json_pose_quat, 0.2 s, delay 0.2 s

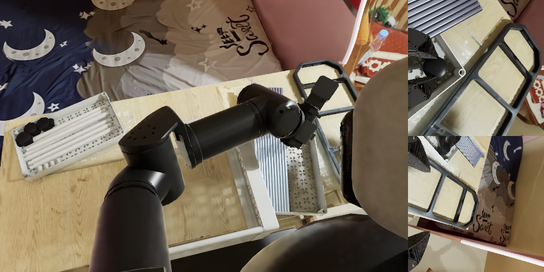R 367 -444 192, 73 32 -60, 37 -93 -4, 92. L 408 -204 37, 36 -43 -83, -77 -64 0, 28. Camera 82 159 767, 44 -10 -89, -21 -98 0
{"right": {"position": [0.367, -0.444, 0.192], "rotation": [0.101, -0.880, -0.161, -0.435], "gripper": 0.092}, "left": {"position": [0.408, -0.204, 0.037], "rotation": [0.122, 0.866, -0.406, 0.265], "gripper": 0.028}}

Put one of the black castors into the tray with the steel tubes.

{"left": {"position": [0.409, -0.205, 0.038], "rotation": [0.122, 0.866, -0.405, 0.267], "gripper": 0.040}}
